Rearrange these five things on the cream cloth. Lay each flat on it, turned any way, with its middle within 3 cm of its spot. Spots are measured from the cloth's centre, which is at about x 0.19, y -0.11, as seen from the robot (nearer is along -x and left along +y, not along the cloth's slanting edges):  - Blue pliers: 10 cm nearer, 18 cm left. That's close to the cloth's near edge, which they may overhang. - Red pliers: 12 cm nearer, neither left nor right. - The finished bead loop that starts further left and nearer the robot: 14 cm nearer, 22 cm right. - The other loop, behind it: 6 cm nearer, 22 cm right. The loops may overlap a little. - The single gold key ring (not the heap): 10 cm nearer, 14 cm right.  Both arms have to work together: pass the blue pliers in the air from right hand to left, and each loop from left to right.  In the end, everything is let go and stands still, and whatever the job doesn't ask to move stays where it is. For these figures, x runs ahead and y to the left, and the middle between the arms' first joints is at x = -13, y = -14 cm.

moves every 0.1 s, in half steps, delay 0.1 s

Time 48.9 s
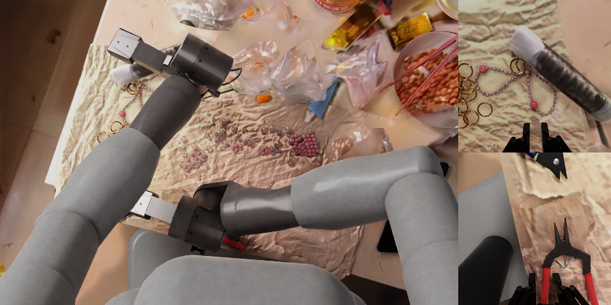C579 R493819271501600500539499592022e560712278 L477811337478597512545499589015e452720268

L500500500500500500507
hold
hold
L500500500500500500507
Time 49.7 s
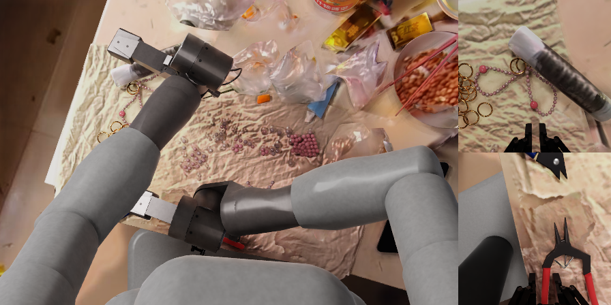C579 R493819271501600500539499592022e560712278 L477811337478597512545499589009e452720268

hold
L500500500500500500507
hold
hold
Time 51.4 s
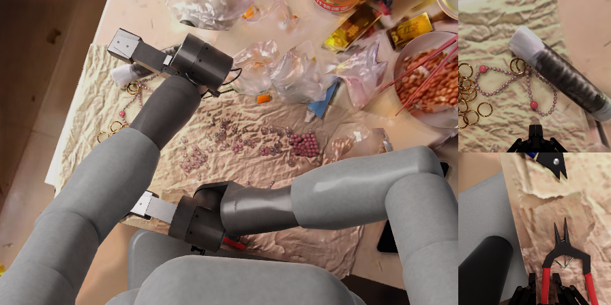C579 R493819271501600500539499592022e560712278 L477812337478597512545499589012e452720268

L495502508498498496540
L493502513498498496526
L491502517498498496514
L495504514498498496505e494480525
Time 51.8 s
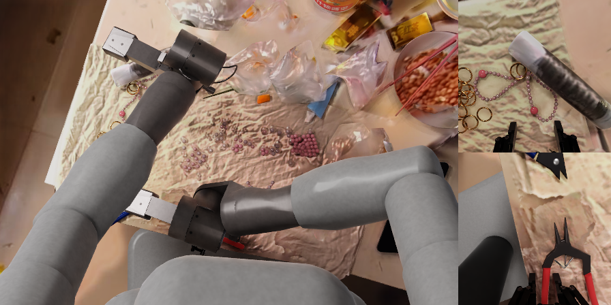C579 R493819271501600500539499592022e560712278 L475813338480597510544500590054e452719269

L493502517498498496500e492478527
L480500522500500500500
L485504517498500498500
L491508511498498496500
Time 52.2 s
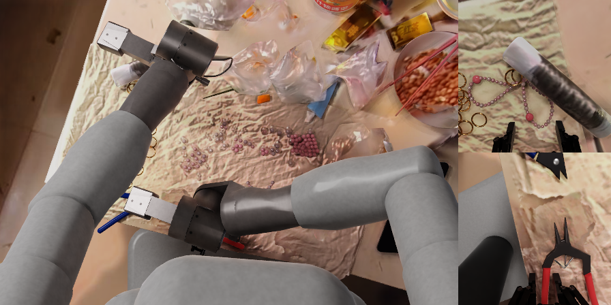C579 R493819271501600500539499592022e560712278 L473814341483598508543501590056e452716274

L499508508
L502510504
L504506502
L504508502
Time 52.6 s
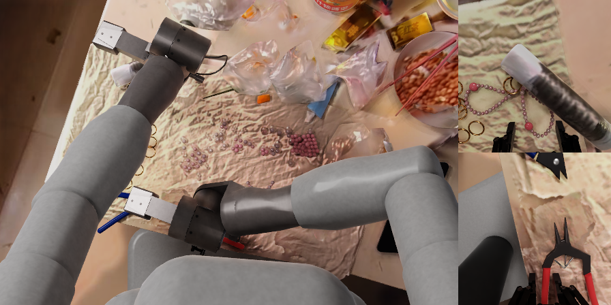C579 R493819271501600500539499592022e560712278 L472816342484598507542500591056e454714275

L504512504
L506506502
L504502502
L504504502e503488510
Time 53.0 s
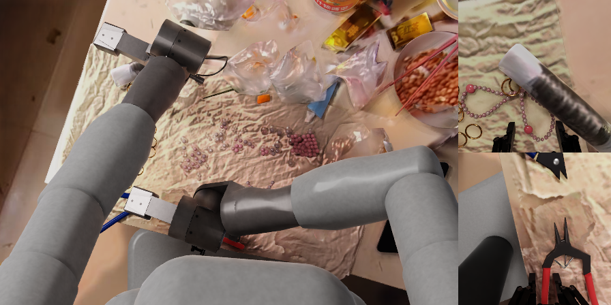C579 R493819271501600500539499592022e560712278 L472818342484598507542500591056e456713276

L506502502e501490510
L494498504
L496500502
hold
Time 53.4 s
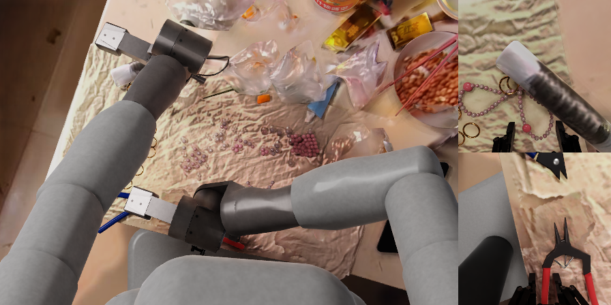C579 R493819271501600500539499592022e560712278 L473818342484598507542500591057e456712277

hold
hold
hold
L500500500500502500495
L500500500500502500495
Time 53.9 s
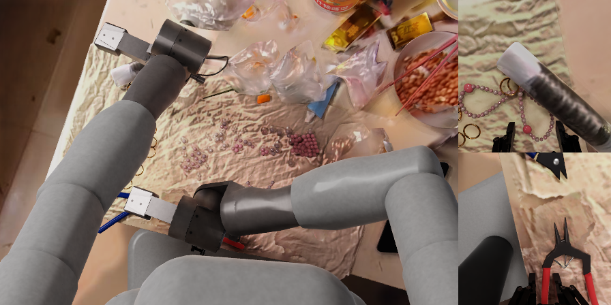C579 R493819271501600500539499592022e560712278 L473818342484598507542500591056e456712277

L500500500500500500494
L498500500500500500494
L498500500500500500494
L500500500500500500494
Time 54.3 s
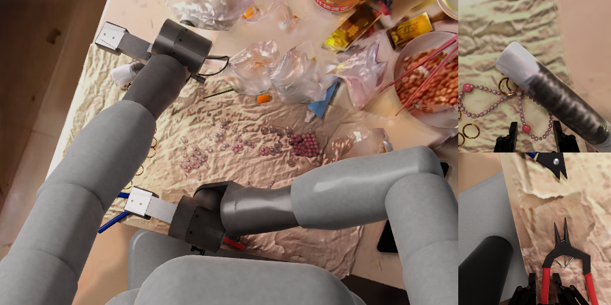C579 R493819271501600500539499592022e560712278 L473818342484598507542500591049e456712277

L500500498500500500494
L500500498500500500494
L498502500500500500494
L498500500500500500495
